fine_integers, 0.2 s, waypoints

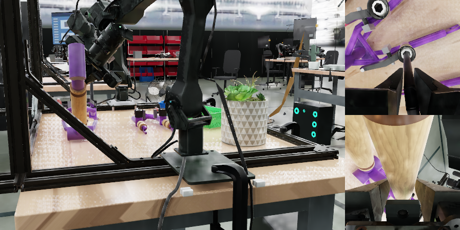R -228 -154 186, -57 38 -73, -63 36 69, 34. L -172 79 168, -2 -34 -94, 58 76 -29, 11. Camera -283 -1223 269, 30 94 -17, 95 -30 0
-22770,-15409,18610,13106,-23017,-9433,3420,-17234,7949,16773,9205,28694,-5136,1102

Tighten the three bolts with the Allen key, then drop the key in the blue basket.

-22781,-15405,18621,13093,-23009,-9433,0,-17164,7914,16696,9630,28511,-5047,0
